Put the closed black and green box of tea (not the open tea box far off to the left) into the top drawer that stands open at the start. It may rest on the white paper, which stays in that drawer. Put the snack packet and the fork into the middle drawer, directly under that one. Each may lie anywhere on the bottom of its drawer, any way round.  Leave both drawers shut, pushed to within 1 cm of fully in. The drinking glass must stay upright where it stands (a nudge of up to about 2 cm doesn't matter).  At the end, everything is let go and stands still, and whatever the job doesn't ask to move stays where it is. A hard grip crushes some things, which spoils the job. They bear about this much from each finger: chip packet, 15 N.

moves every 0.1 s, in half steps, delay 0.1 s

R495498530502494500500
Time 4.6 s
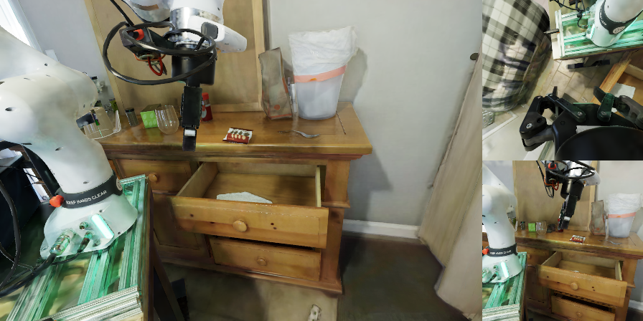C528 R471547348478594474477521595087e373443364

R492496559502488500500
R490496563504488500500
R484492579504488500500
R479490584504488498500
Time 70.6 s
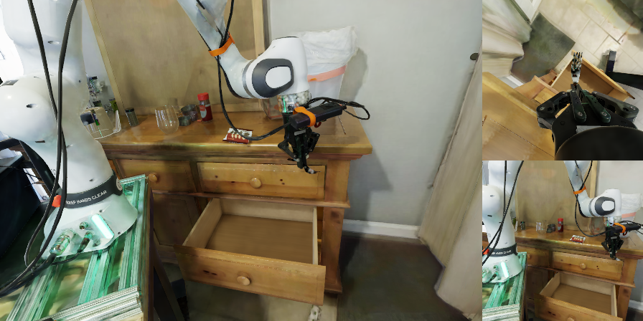C528 R537597405509599492407505464009e448455382

R481584504506520503491
R479592506506522503491
R483578504506518503491
R481584504506520503491
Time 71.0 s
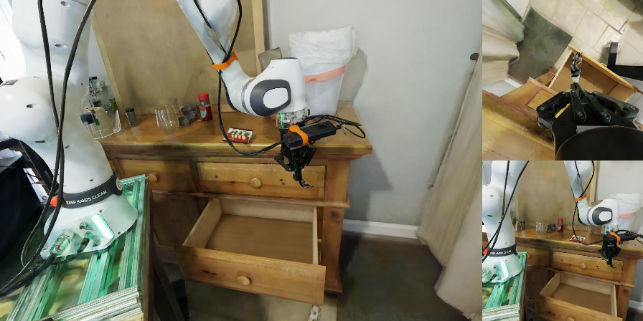C528 R533610406506600495404505473009e455460384

R479586506506522503491
R477594508508524503491
R481578508506518503491
R481582510506518503491
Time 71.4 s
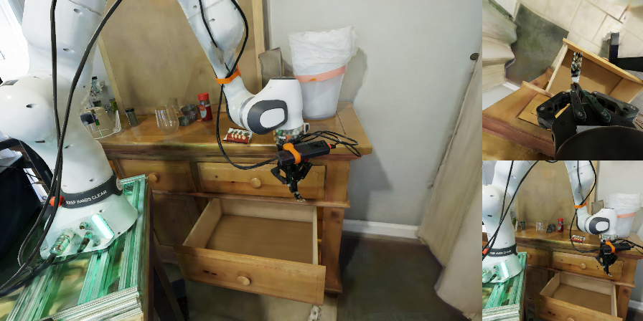C528 R531620406505600497402504481009e459465385

R481586512508520503491
R480592514508522503491
R480602514508524503491
R480608516510524503491
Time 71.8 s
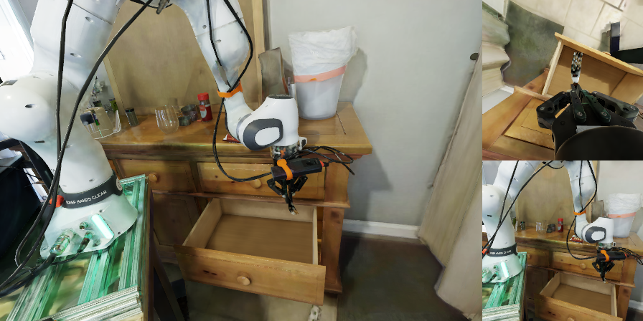C528 R527631406504600500401504489009e465472386

R484602517510522503491e551580493
R486604517510522505491
R490606517510522505491
R494594518508520503491
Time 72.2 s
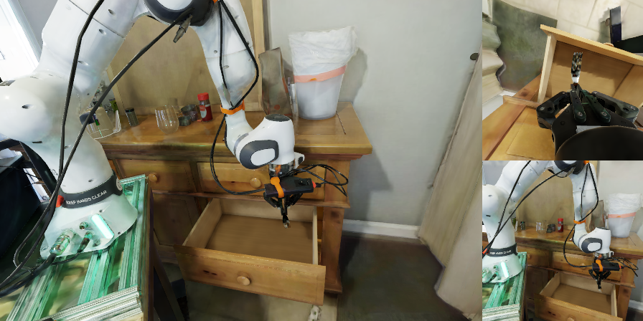C528 R523644408502600504400502500009e471482386

R498598520506520503491
R500602522504518500491
R502590522502516500491
R504596522502516500491
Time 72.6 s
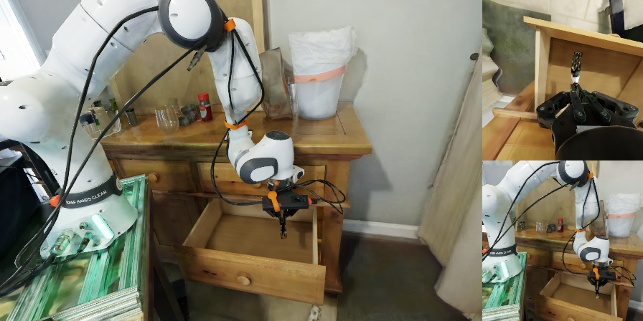C528 R521658409501600507400501509009e476494386

R506602523500516500491
R508590521500514500491
R508596523500514500491
R508602521500516500491
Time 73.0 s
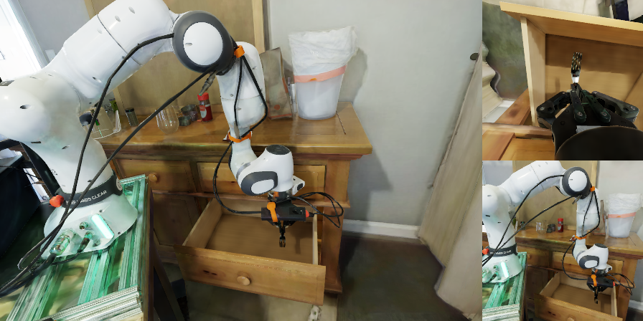C528 R521669411501600507401500515009e479505388

R508590519500514500491
R508596519500514500491
R508602521498514500491
R508586519498512498491
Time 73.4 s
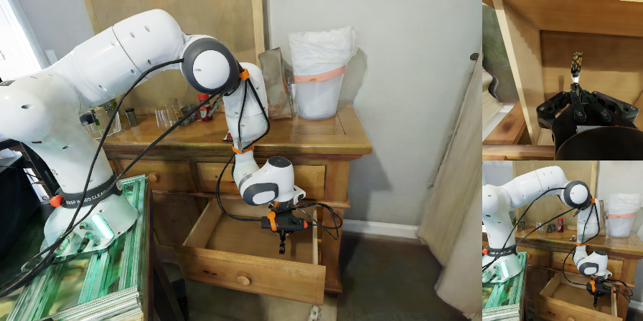C528 R522679412501600508402499521009e480514390

R506592521498512500491
R506590519498512500491
R507578515498512500491
R505576511498510500491
